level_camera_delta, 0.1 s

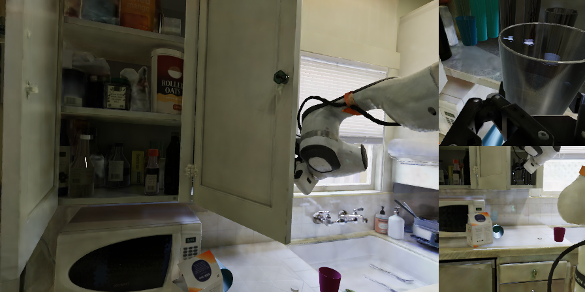R 169 116 802, -61 28 74, 77 0 64, 74. Camera 746, 0 1 100, 100 -4 0

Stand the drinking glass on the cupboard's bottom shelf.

R482502520500499500460
